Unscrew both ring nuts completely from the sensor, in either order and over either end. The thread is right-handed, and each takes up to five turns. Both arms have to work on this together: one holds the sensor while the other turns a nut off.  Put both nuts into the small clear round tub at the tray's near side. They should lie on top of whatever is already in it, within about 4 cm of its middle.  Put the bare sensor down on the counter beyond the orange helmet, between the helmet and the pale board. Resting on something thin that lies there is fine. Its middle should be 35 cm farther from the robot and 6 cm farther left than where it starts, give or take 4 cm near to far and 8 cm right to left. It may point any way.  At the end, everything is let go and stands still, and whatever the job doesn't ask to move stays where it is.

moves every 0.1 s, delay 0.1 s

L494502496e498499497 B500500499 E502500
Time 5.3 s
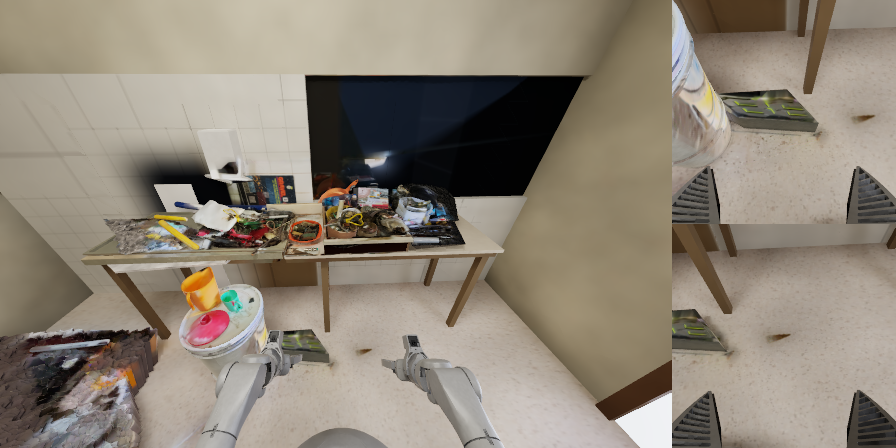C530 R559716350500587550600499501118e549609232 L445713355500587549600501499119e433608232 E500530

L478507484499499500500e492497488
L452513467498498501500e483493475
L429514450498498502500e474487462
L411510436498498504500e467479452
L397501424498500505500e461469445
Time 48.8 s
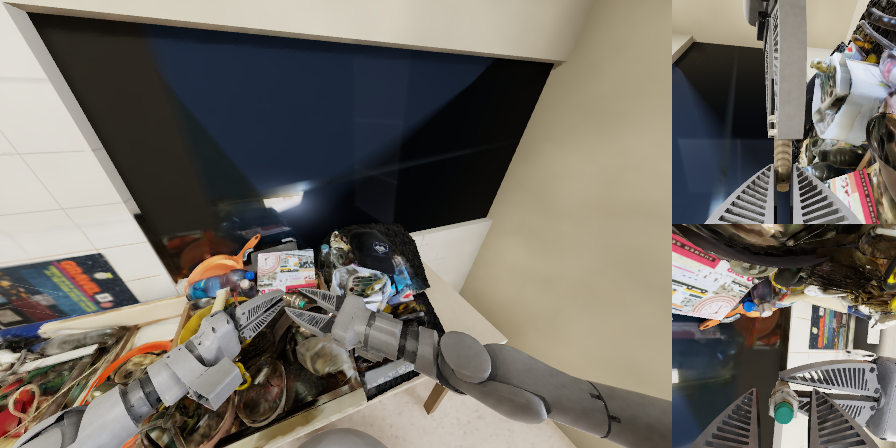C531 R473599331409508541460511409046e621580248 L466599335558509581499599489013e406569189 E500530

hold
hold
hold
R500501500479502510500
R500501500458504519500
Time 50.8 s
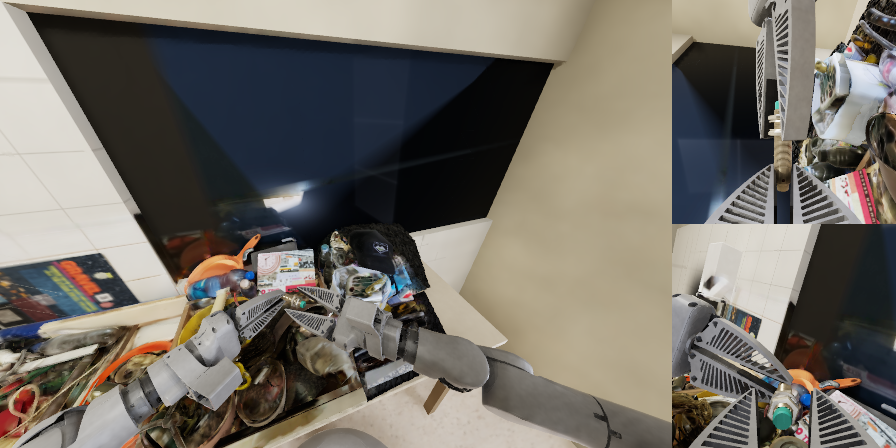C531 R473598332411506544542478588046e617585242 L466600335558510581499599489013e406569189 E500530

R499502497450504523500
R499502497450504523500
R499502498450504524500
R500502498450504524500
R501503499450504523500
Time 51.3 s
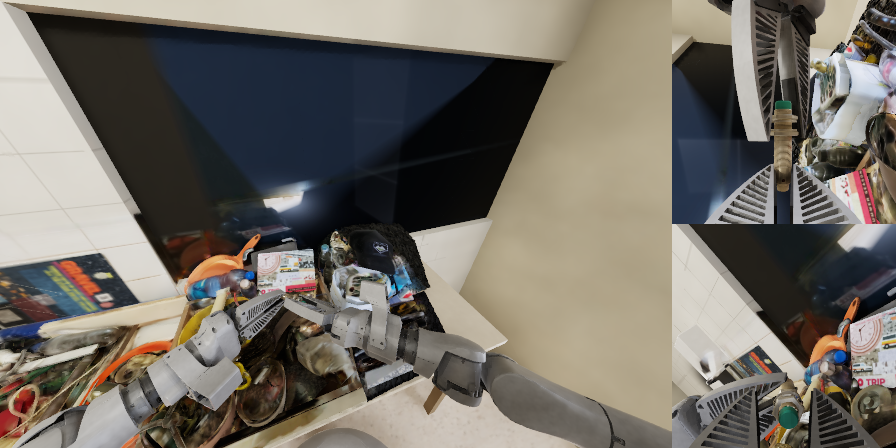C531 R473599332411509544534577554046e615588239 L466600335558510581499599489013e406569189 E500530

R500503499451504523500
R500502499451504523500
R500502499450504523500
R500502499450504523500
R500502500471503514500
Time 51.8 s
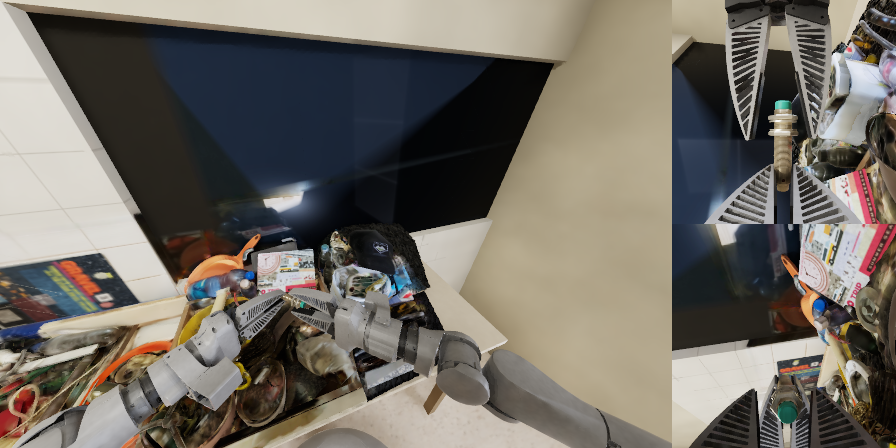C531 R472599330409510541495595468046e612590236 L466600335558510581499599489013e406569189 E500530

R501502501492502504500
R502501501
R502500501
R501500502
hold
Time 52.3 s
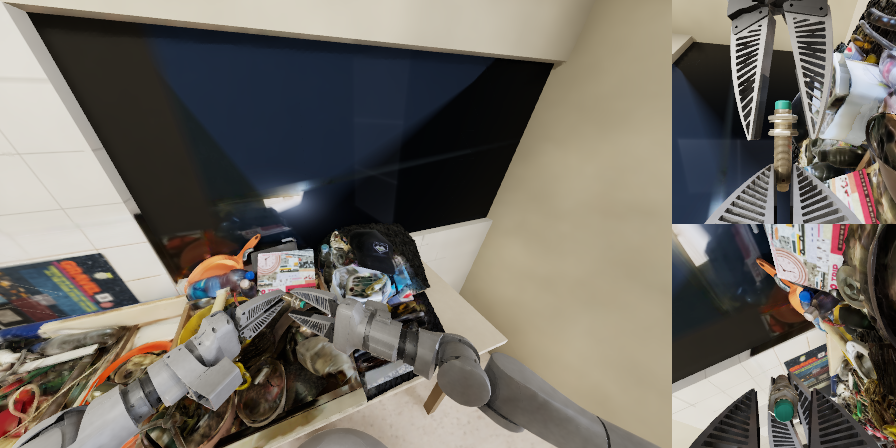C531 R473599331410510542492592461046e611591234 L466600335558510581499599489013e406569189 E500530

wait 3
R501500500499500500473
R500500500499500500473
R500501500500499500488
R500500500500499500495
R500500500500500500495
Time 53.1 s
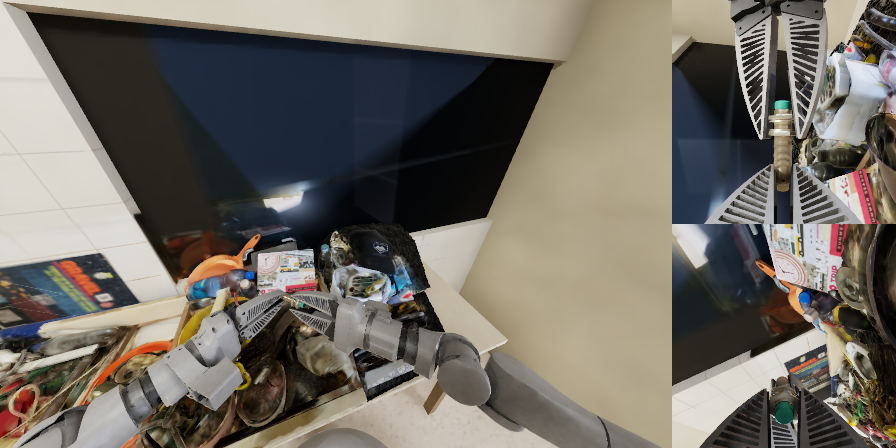C531 R473599331410510542492592461026e611591234 L466600335558510581499599489013e406569189 E500530

R500499500500500500495
R500500500521498490505
R500500499542496480500
R500499499550495477500
R500499499550495477500
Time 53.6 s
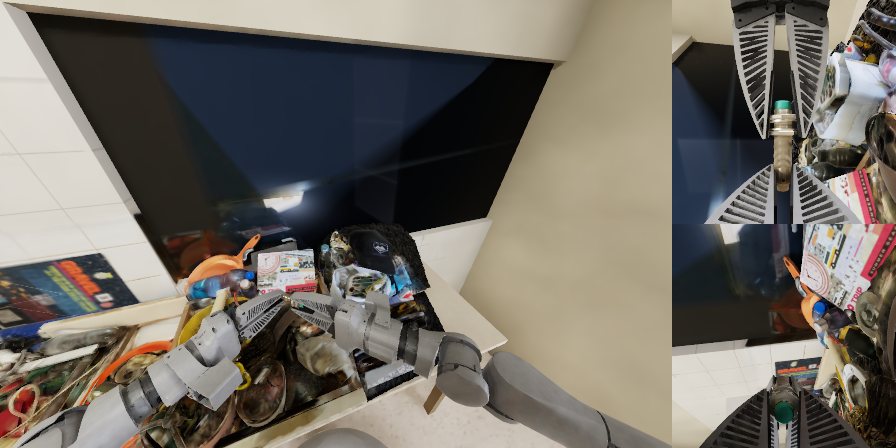C531 R473600331410510543510599498026e612590236 L466600335558510581499599489013e406569189 E500530

R500499499549496477500
R500499499549496477500
R500498499549495477500
R500498499549495476500
R500498499549496477500
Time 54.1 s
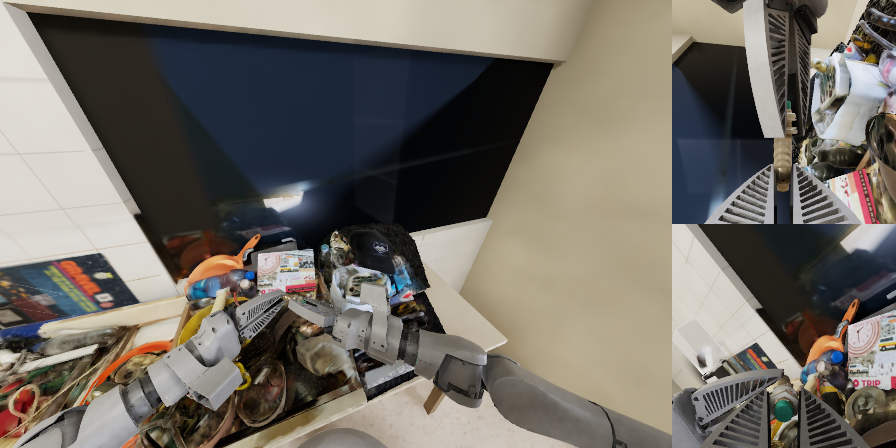C531 R473600331411509544542551575026e615587238 L466600335558510581499599489013e406569189 E500530

R500498499550495477500
R500498498550495477500
R500498498549495477500
R499498498549495477500
R499498498549495477500
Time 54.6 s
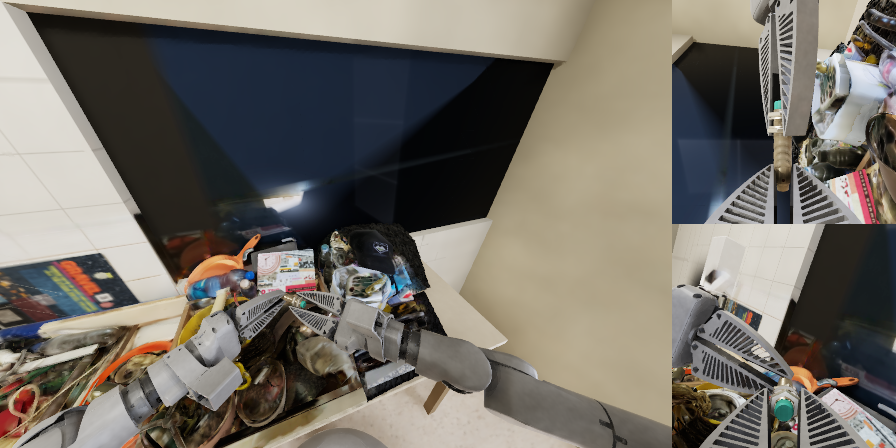C531 R474599332411507545535447577026e618585241 L466600335558510581499599489013e406569189 E500530

R499498498549495477500
R500498498550495476500
R500498498550495476500
R499499498549495477500
R499499498549495477500
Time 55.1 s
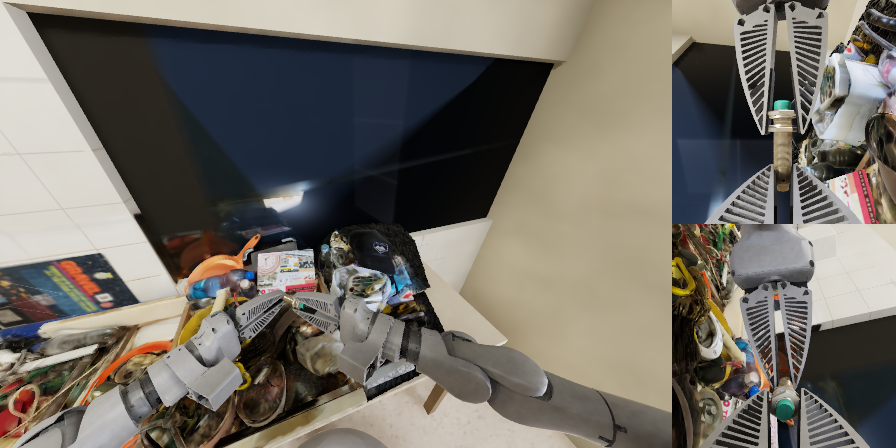C531 R474599331410506543494400502025e620582244 L466600335558510581499599489013e406569189 E500530

R500499498549495477500
R500499498549496477500
R500499499549496477500
R500499499549495477500
R500499499549495477500
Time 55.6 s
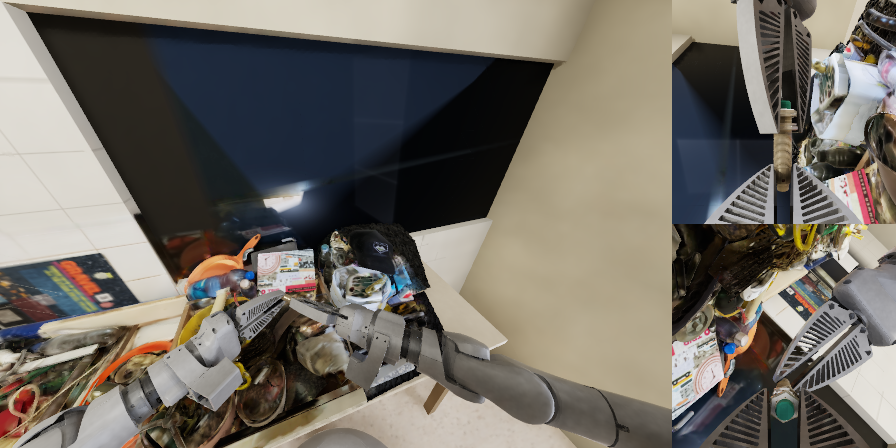C531 R474599330409507541462447424025e621581245 L466600335558510581499599489013e406569189 E500530

R500500499549496477500
R500500499549496477500
R500500500528497486523
R500500500507499496523
R500500500501500500515
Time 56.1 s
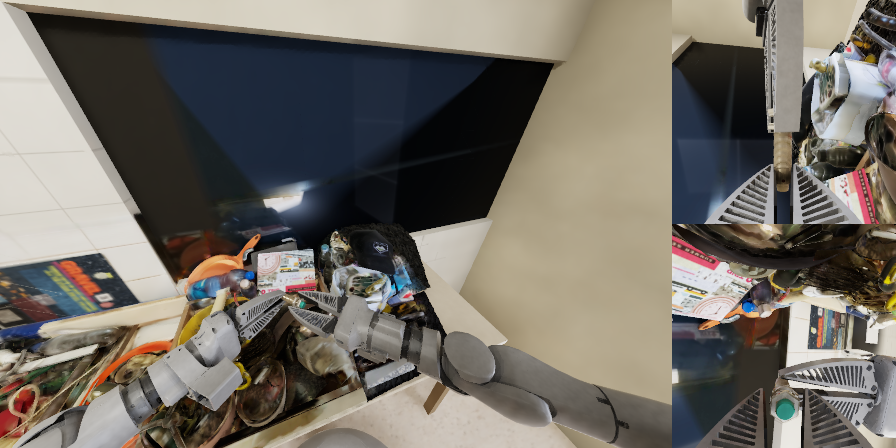C531 R474599330409509541460511409045e621580246 L466600335558510581499599489013e406569189 E500530

hold
hold
hold
hold
R500500499478502510500
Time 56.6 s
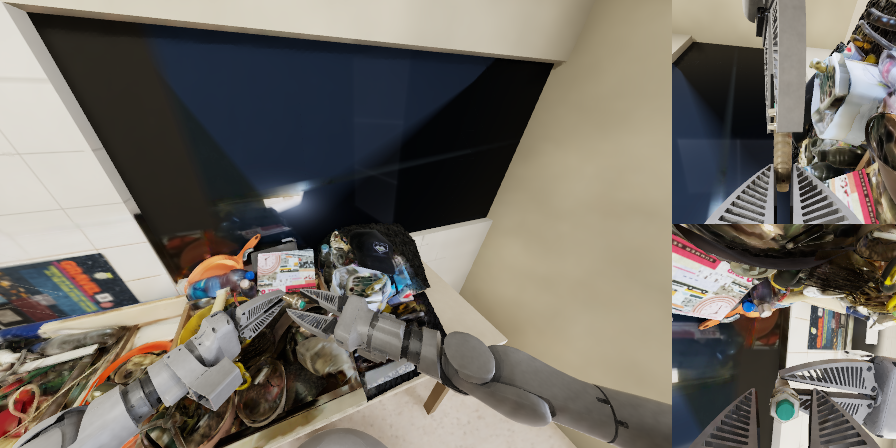C531 R474599330409508541460511409046e621580246 L466600335558510581499599489013e405569189 E500530

R500500500457504520500
R499500499449504525500 L499500500
R499500498448504525500 L497500501
R500500499448504525500 L497501501
R499499498447504525500e496505494 L497502501
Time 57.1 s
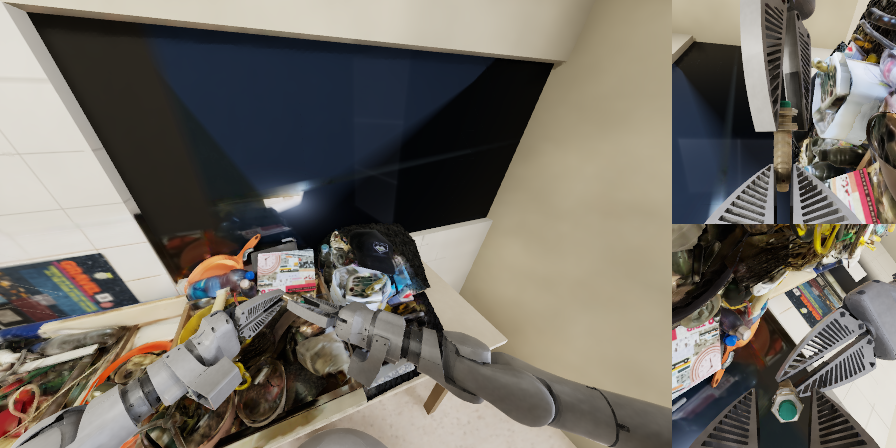C531 R474599331409507542468426441046e621581244 L466599336558509581499599489013e405569189 E500530

R499499498447504526500e496506494 L497501501
R499501496447504525500 L497501501
R500501498467502516500 L498501501
R499500498470502515500 L498501501
R499499500462503518500 L497502501
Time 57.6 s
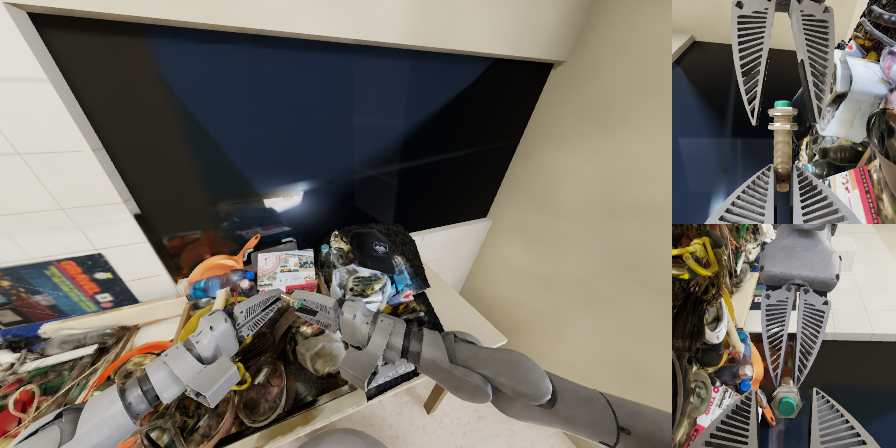C531 R474599331410506543499401511046e620582243 L465599336558509581499599489013e405569190 E500530

R499499499468502515500 L498502500
R500499499467502516500 L498501500
R500499499459503520500 L498501501
R500499499469503515500 L498502501
R499499499466503516500
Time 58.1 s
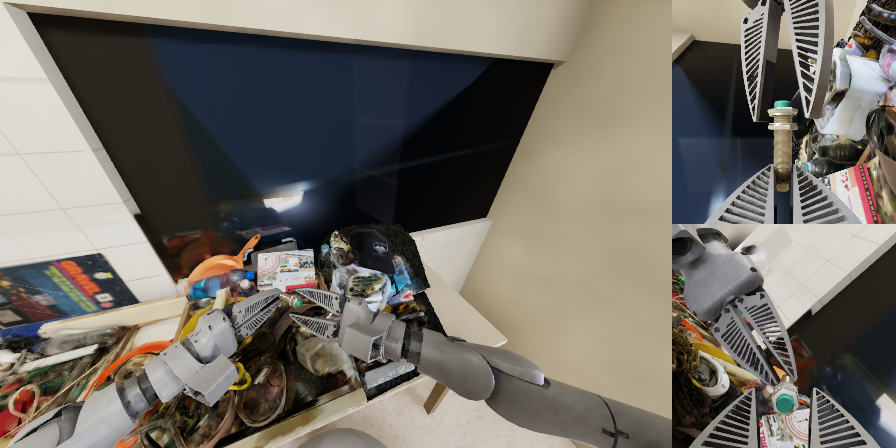C531 R474599331410506543526427563046e619584241 L464600337558509581499599489013e404569190 E500530

R500499500454504522500
R500499500449505525500
R500501500449505524500
R499501499449504524500
R499500498449504525500
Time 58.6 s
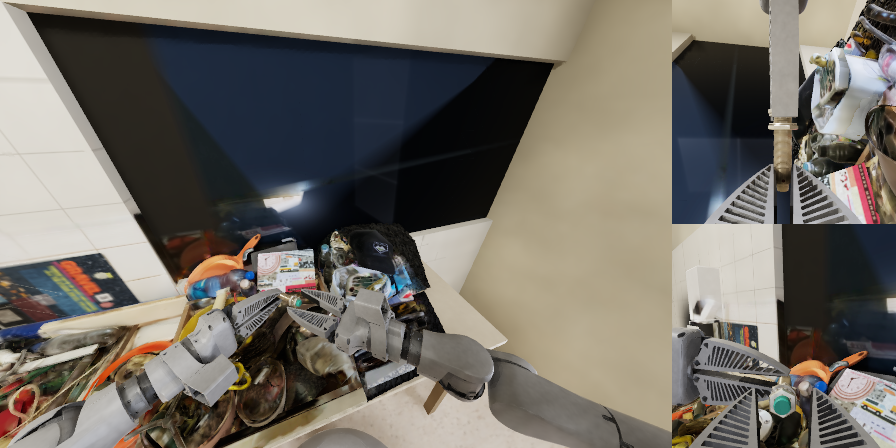C531 R474599331411508545545521587046e616586237 L464600337558510581499599489013e404570190 E500530

R499500499450504524500
R500501500469503514500
R501502500469503514500
R501500500477502511471
R500502500492500503471
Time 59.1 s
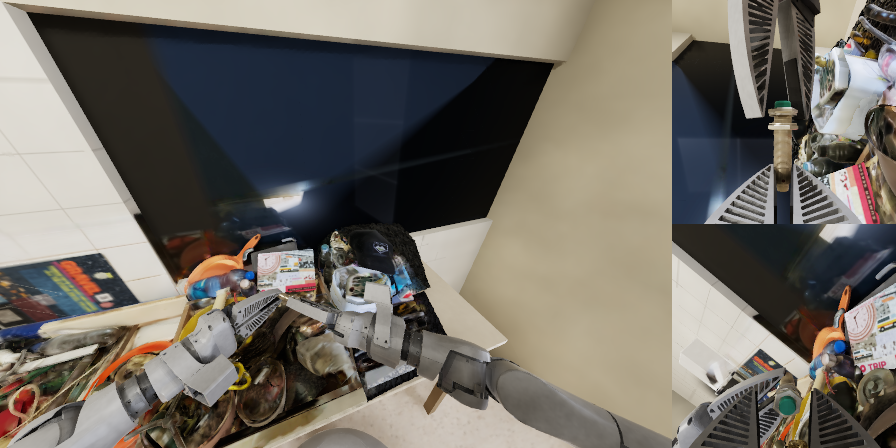C531 R474599330411509544534577554039e614588236 L464600337558510581499599489013e404570190 E500530

R500501501499500500486
R500499501500500500495
R500499501500500500495
R500499501500500500495
R500499500521498490505
R501499500543496480500
R501498500551496476500
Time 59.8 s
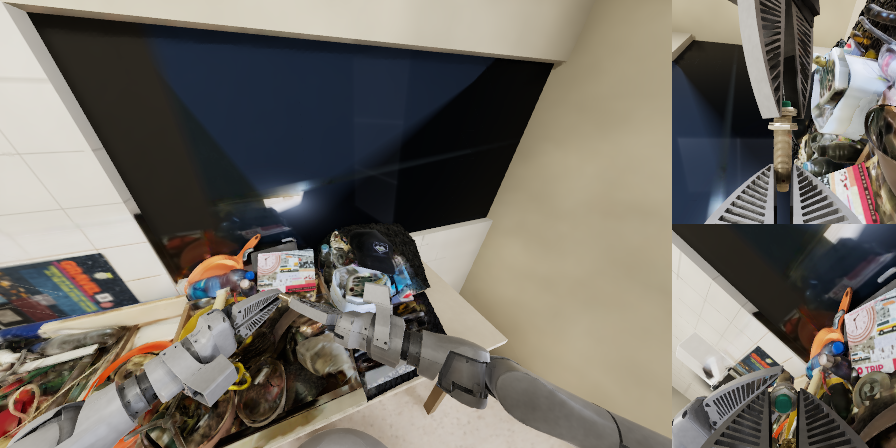C531 R474600331411509544541556572023e614588236 L463600337558510581499599489013e404570190 E500530

R501498500550496477500
R500497500532497486500
R500497500532497485500
R500498500545496479500
R501498500552495476500
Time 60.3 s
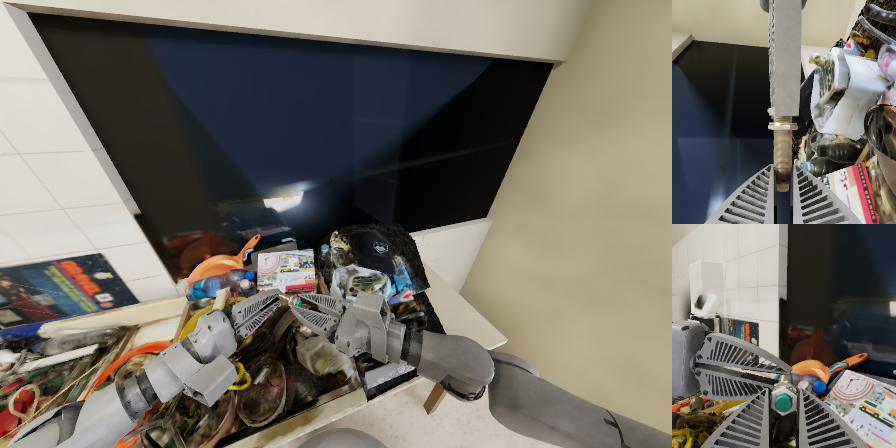C531 R474599331411508545542476588023e617586238 L463600337558510581499599489013e404570190 E500530

R501498500552495476500
R501498499552495476500
R501498499552495476500
R500498499552495476500
R500498499552495475500
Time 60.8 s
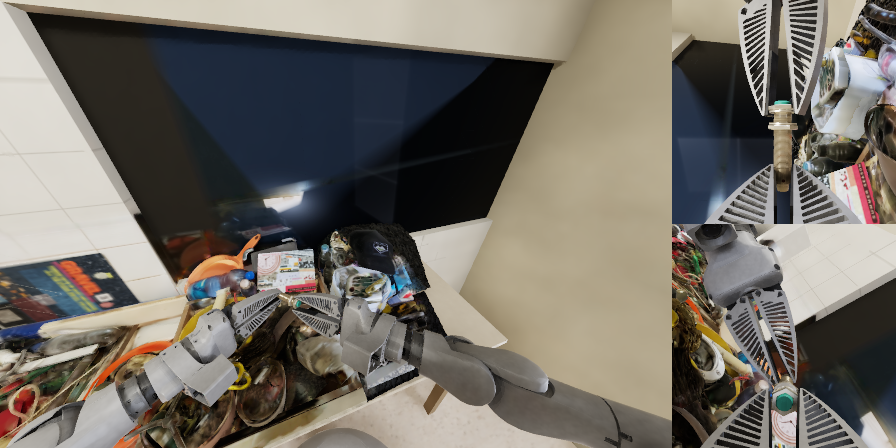C531 R475599330410506543507404527023e619583241 L463600337558510581499599489013e404570190 E500530

R500499500552495475500
R501499500552495476500
R501499499552495476500
R501499499552496475500
R501499500553496475500
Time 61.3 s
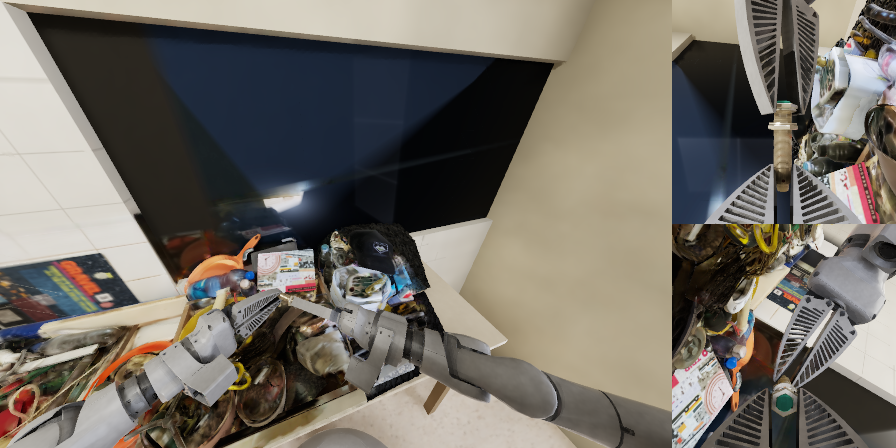C531 R475599330409506541468427440023e621581243 L463600337558510581499599489013e404570190 E500530

R500499500554495475500
R500500500554495474500
R501500500555496474500
R501500500534497484500
R501500500513499494500
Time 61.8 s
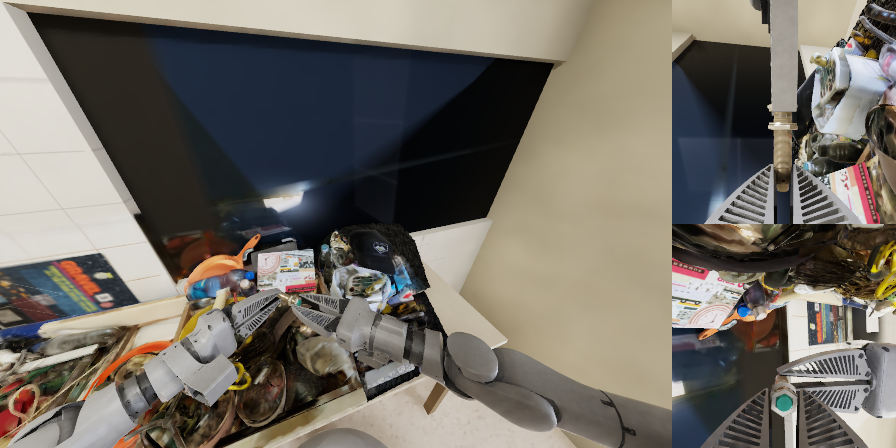C531 R475599329409508541460508409023e621580244 L463600337558509581499599489013e404570190 E500530

R500500500503500498500
hold
hold
hold
hold
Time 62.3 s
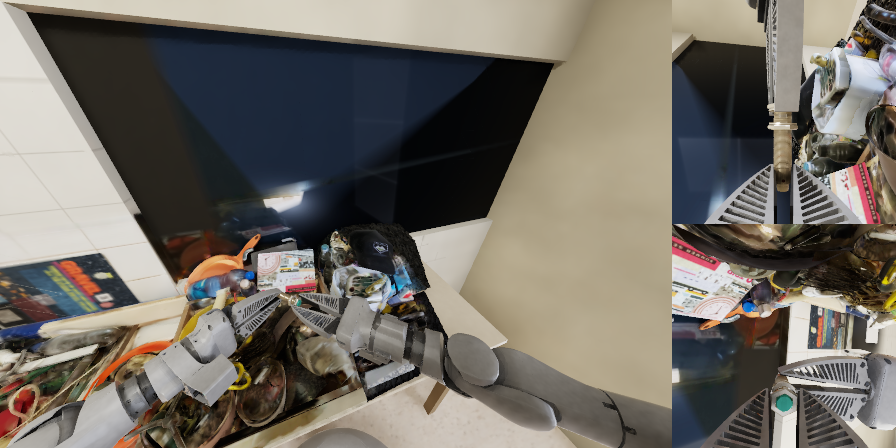C531 R475599329409508541460511409023e622580244 L463600337558509581499599489013e404569190 E500530

L495501502
L490501504
L485501507
L485500507
L491499505
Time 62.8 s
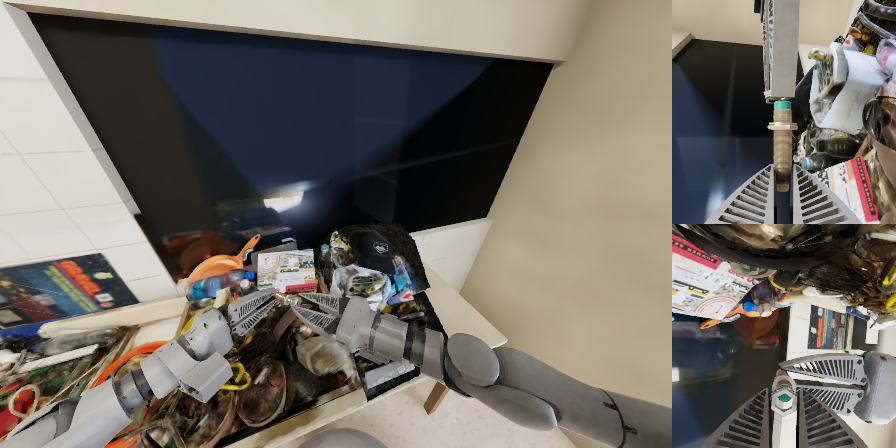C531 R475599329409508541460511409023e622579244 L459601338558510581498599489013e402569192 E500530

R503506497498499497500 L491498505
R504511495497499494500 L488498506
R502514493497499493500e503496498 L487498506
R500514492496499493500e500500497 L490498505
R498516488495499493500 L491498505
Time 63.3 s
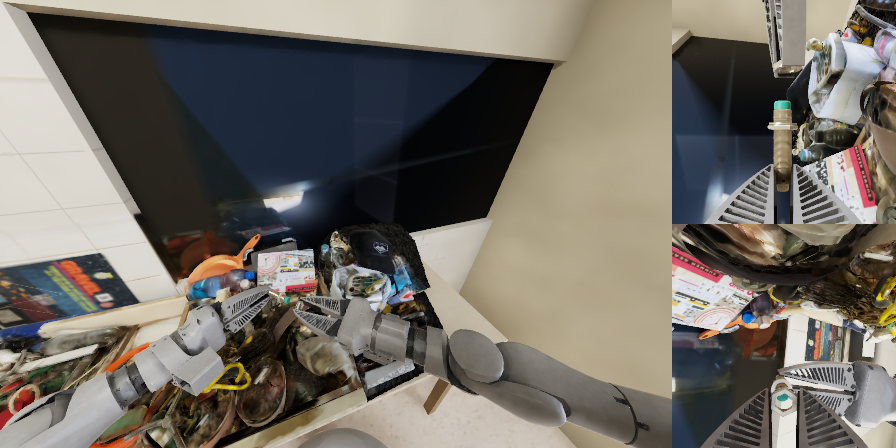C531 R476602328410516540462512408023e623577245 L455601340558510581498599488013e400569195 E500530

R497513489495499494500 L492497504
R497512491496499494500 L492497504
R496511493497500494500 L491497504
R495511492497500495500 L491497505
R494511490497499495500 L491497505
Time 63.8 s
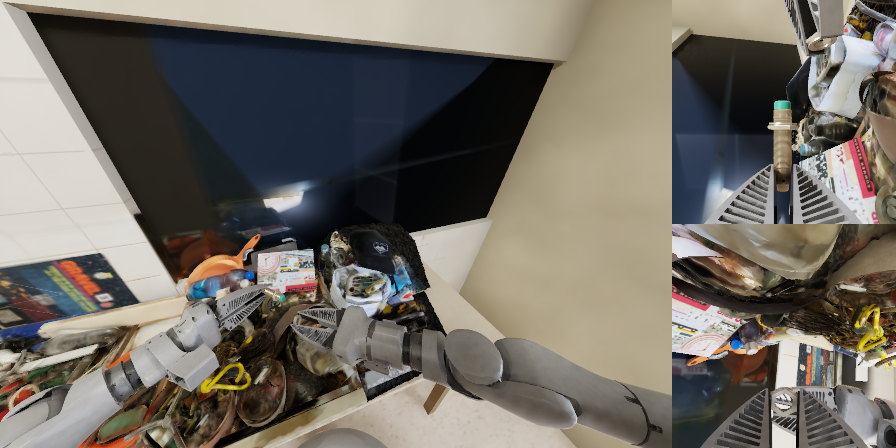C531 R474609323412530537465511407023e622579246 L452602342558510581498599488013e398569197 E500530

R496507494497499497500 L494497503
R495506494497499497500e492511498 L496497502
R494510492497500496500e490514499 L498497501
R492512489497499496500 L498497501
R493511491498499496500 L498497501
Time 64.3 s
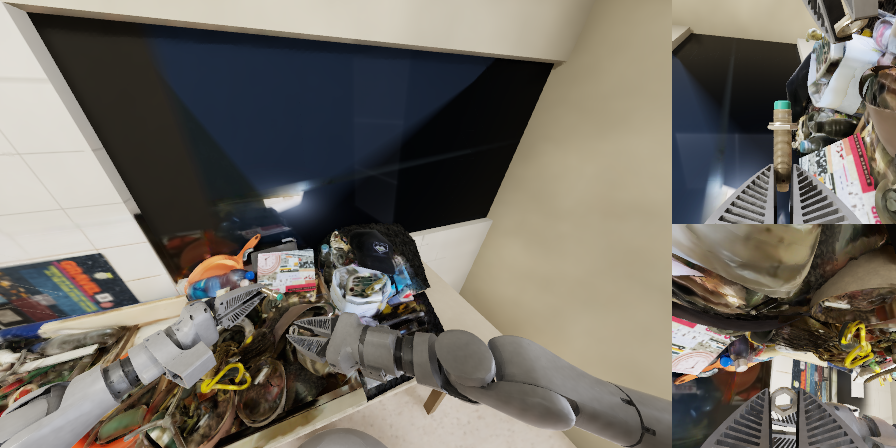C531 R472614320414537535466509406023e619583247 L450602343558510581498599488013e397569198 E500530

R495506495 L498497501
R494506495498500497500 L499497501
R493509494498500496500
R492509492497499496500
R492509492498499496500
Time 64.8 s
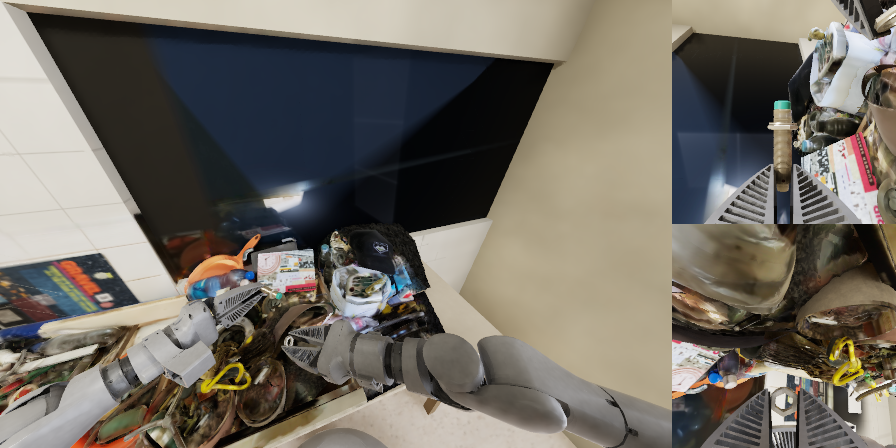C531 R470619316416543533467509406023e615588249 L450601343558510581499599489013e397569198 E500530

R494505494498499498500
R493505495498499498500
R493509493498500496500
R491511492497500496500
R490509491497499496500
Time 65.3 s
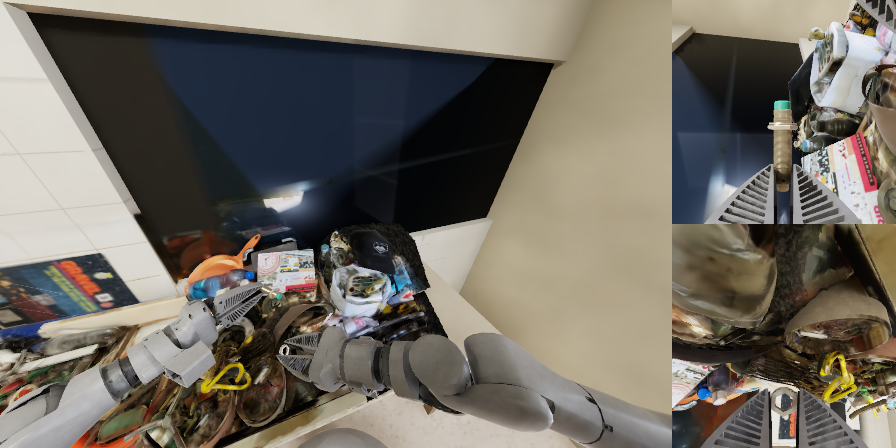C531 R466623313419550531469508405023e608594252 L450601343558510581499599489013e397569198 E500530

R493506494498499497500
R493506495498499498500
R491510493498499497500
R490512492497499496500
R490510493497499496500
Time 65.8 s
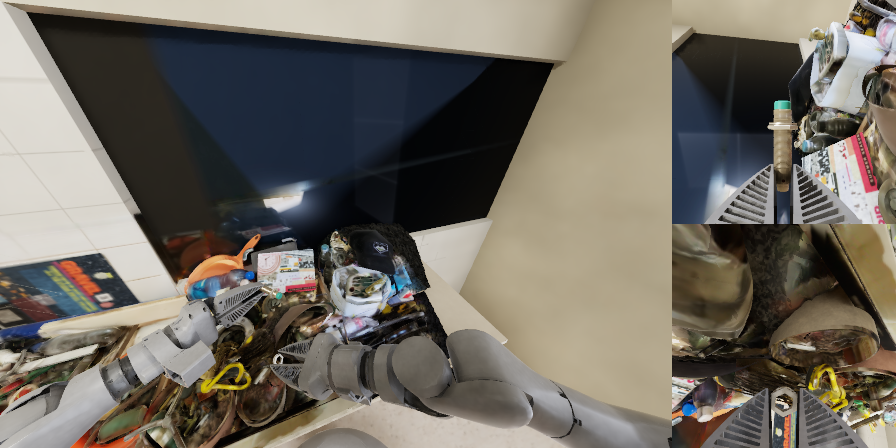C531 R463628311422556529470507405023e600599256 L450601343558510581499599489013e397569198 E500530

R493506494498499497500
R493507494498499497500e488503514
R491510493497499496500e486504517
R491510496498499496500
R489510495498499496500
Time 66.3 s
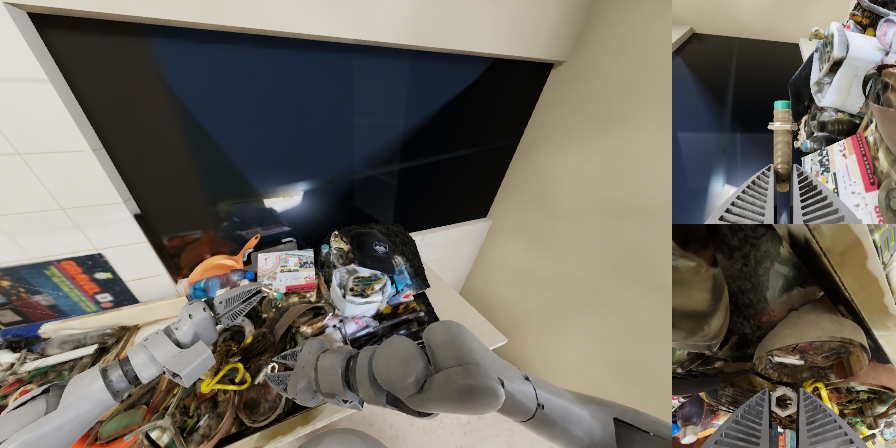C531 R459633309426562526471506404023e592602261 L450601343558510581499599489013e397569198 E500530

R492507495498499497500
R492507494497499497500e486501516
R491510494497499496500e484500519
R490510500498499495500
R489510497498499495500
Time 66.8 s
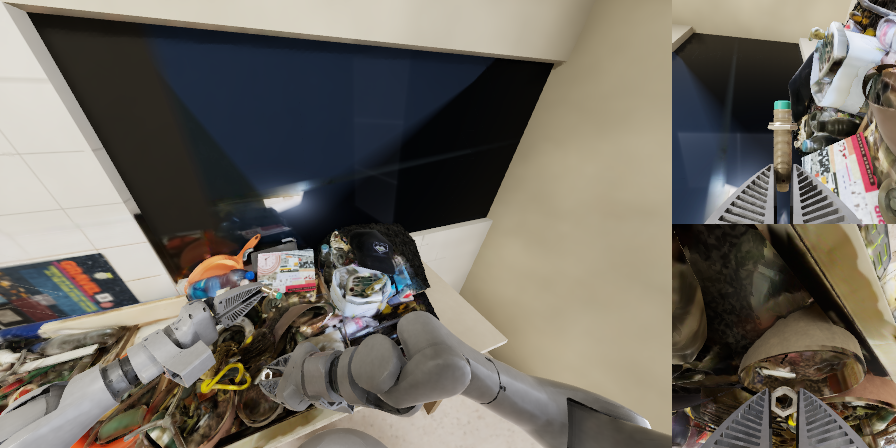C531 R456638307431568523472505404023e583604267 L450601343558510581499599489013e397569198 E500530

R492506495498499497500
R491507495497499497500e489497517
R491511496497499495500e485495522
R491507504498500496500
R491506501
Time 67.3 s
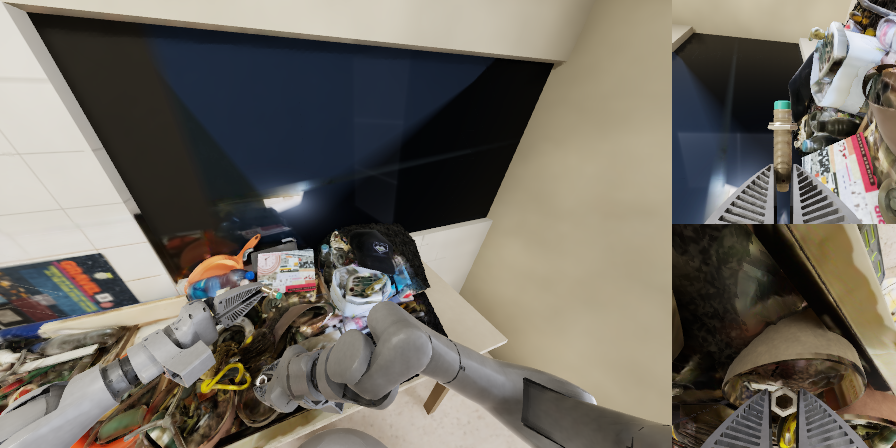C531 R452642306436574520473503404023e575604273 L450601343558510581499599489013e397569198 E500530

R491507499499499499500e498494516
R494504499e502494514
R499499504
R500500500499500500514
R499500498499500500510
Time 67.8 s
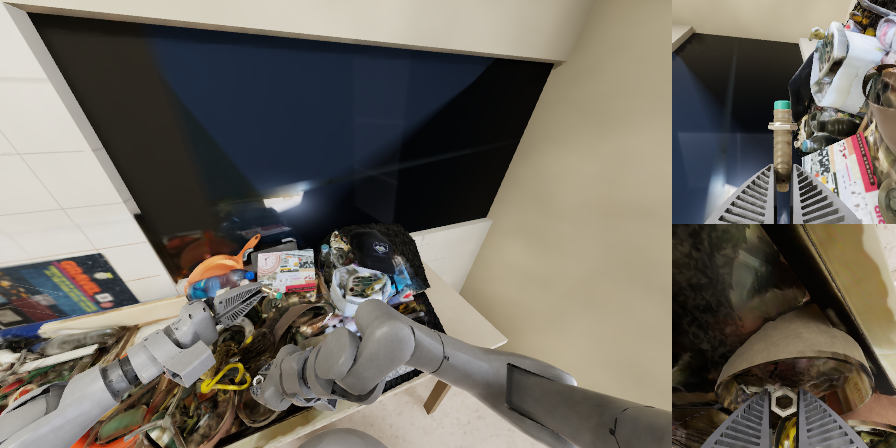C531 R450644306436575520474503403026e573603277 L450601343558510581499599489013e397569198 E500530

R499500498499500500506
R499499498
hold
hold
R504496498501500501500
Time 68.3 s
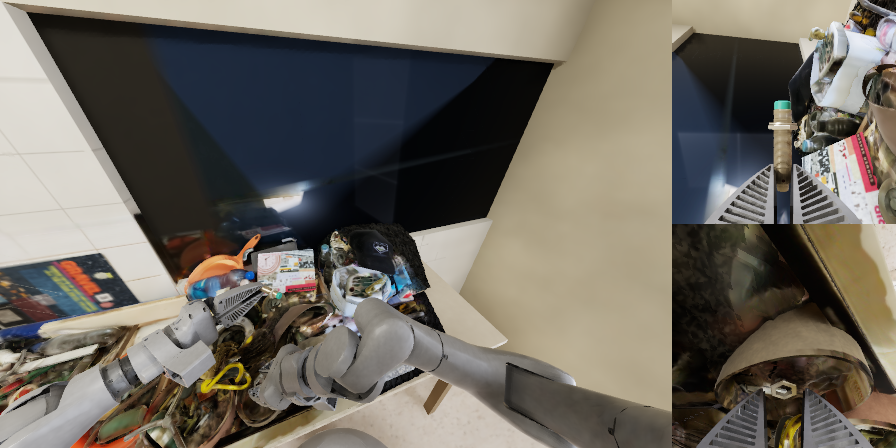C531 R450644306436575519474503403032e574602277 L450601343558510581499599489013e397569198 E500530

R508491498501500503500
R510489500502501504500e530489509
R508493502502501503500e527486514
R509491506502501503516
R509488507502501504516
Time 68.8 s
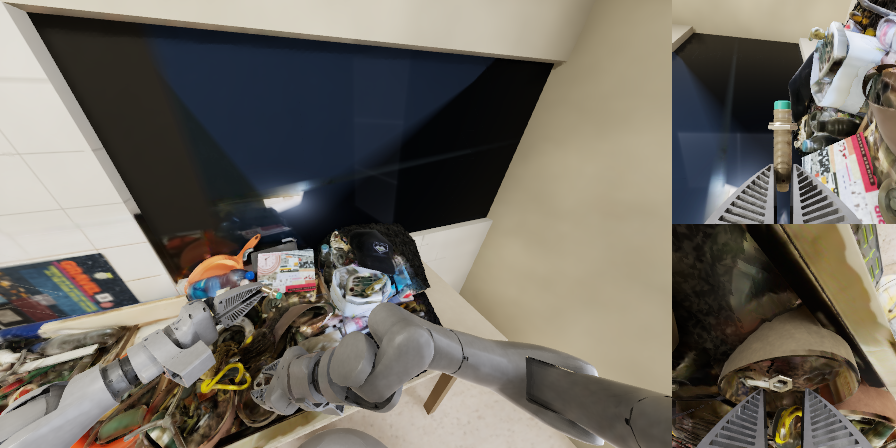C531 R453640305433571520474503404035e583599279 L450601343558510581499599489013e397569198 E500530

R510488506503501505509
R510488506503501505500e532485500
R511489503502501505500e532484499
R510487508503502505500
R510489507503501505500
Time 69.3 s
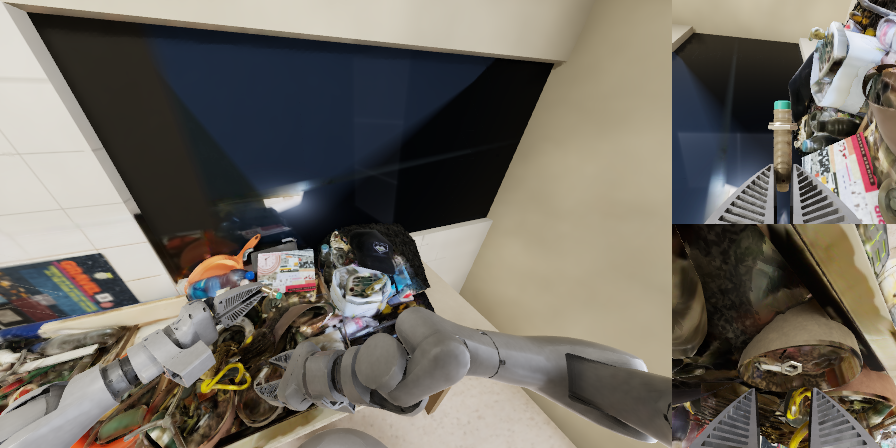C531 R458634308427564525472505404046e597593278 L450601343558510581499599489013e397569198 E500530

R510490504502501505500
R511490505502501504500
R510490505502501504500
R509489506502501504500
R509489506502501505500
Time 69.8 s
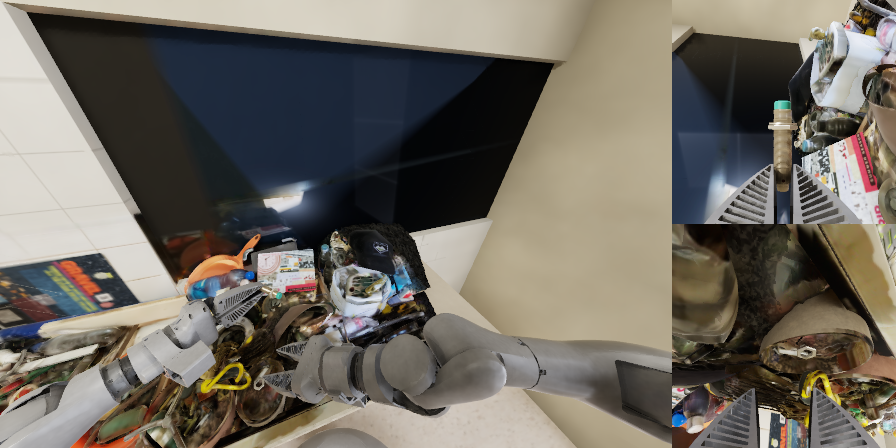C531 R462628310423557528471506405046e607588273 L450601343558510581499599489013e397569198 E500530

R508491505502501504500
R508492505502501503500
R507490506502500504500
R508489507502500505500
R509489508503501505500
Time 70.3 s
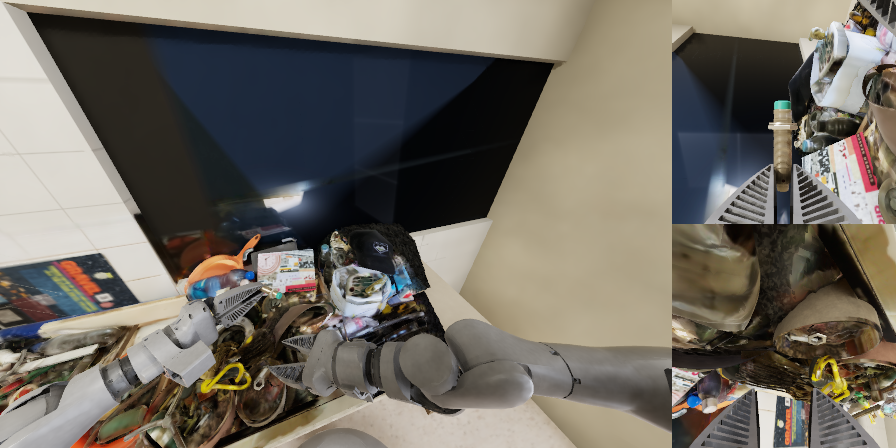C531 R465624312419551530470507405046e614583268 L450601343558510581499599489013e397569198 E500530

R509489508503501504500
R509489507502501504500
R507490506502501504500
R506491506502501504500
R507489507502500504500
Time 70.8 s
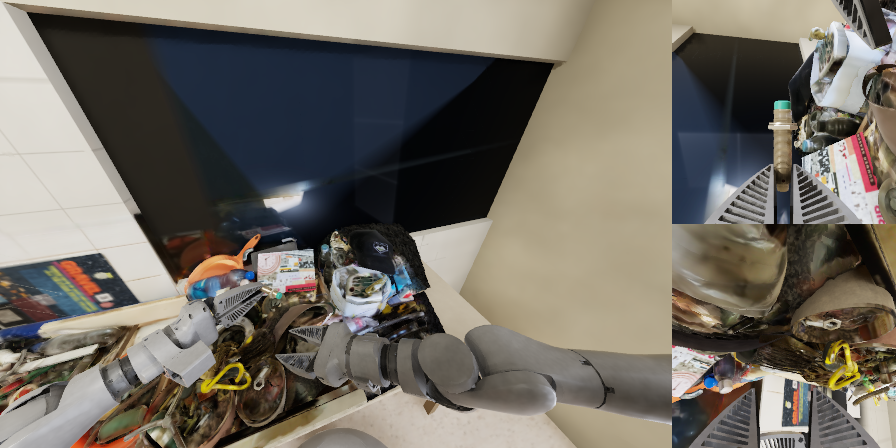C531 R469618316416543533468508406046e621576263 L450601343558510581499599489013e397569198 E500530

R508489509502500504500
R508489510503501505500
R508489509503501505500
R508490508502501505500
R506492507502501503500
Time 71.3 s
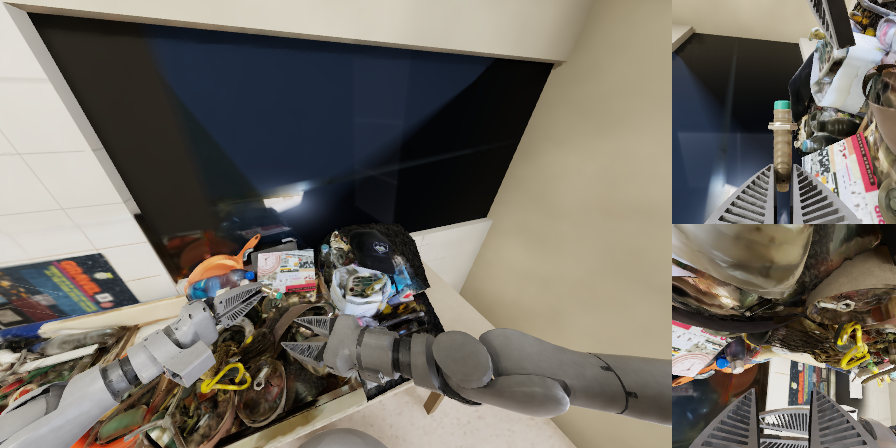C531 R472612320413535535466509406046e625571259 L450601343558510581499599489013e397569198 E500530

R505491507502501504500
R505489507503500505500
R505490508503500505500
R505491507503501504500
R504491506503501504500
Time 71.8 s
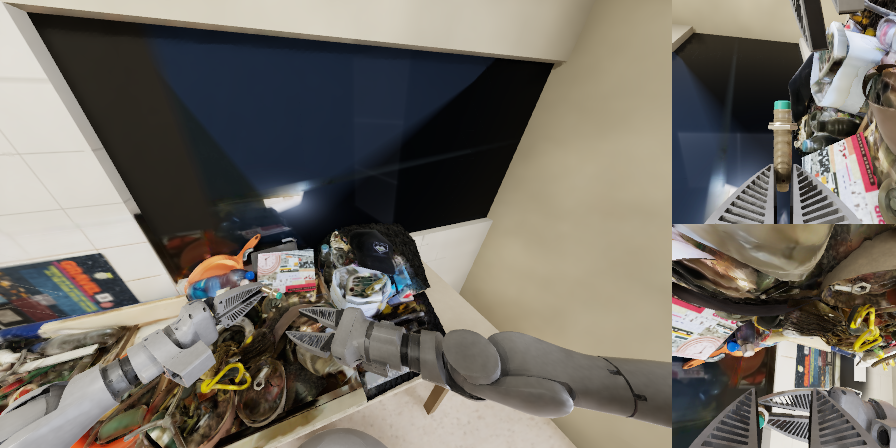C531 R474608323411527537464510407046e627569256 L450601343558510581499599489013e397569198 E500530

R504492506502501504500
R503493505502500504500
R502494504502500503500
R502495503
R501495503501500502500
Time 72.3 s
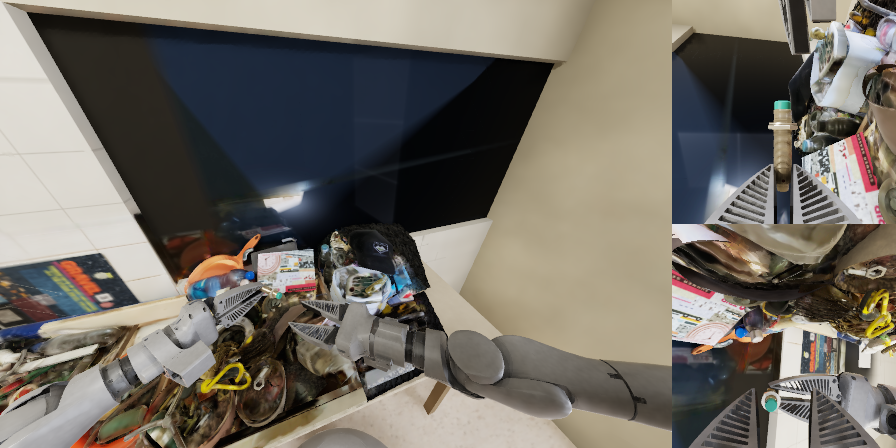C531 R475605326410521539463510408046e627568254 L450601343558510581499599489013e397569198 E500530

R500494503502500503500e498506494
R499494503502500503500e498507494
R498499497500500503500
R499496499501500503500
R499495501
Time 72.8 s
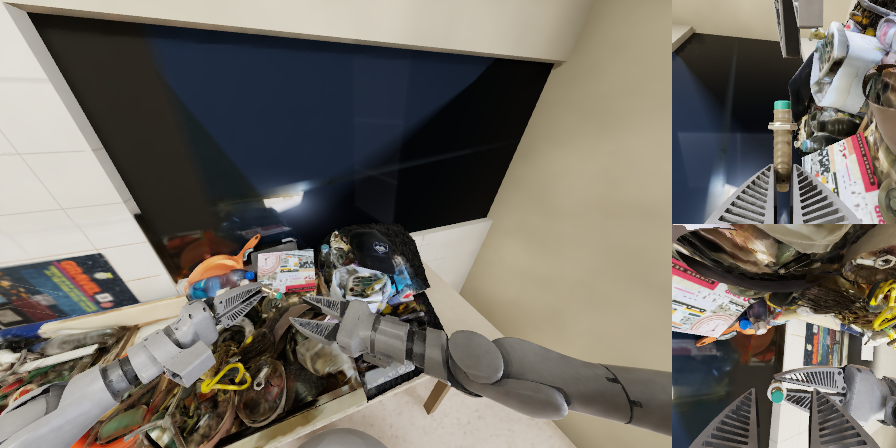C531 R476603328410517539462511408046e627570253 L450601343558510581499599489013e397569198 E500530

R499496501501500502500
R499496501
R499496500501500502500
R499497500
R499497500501500502500
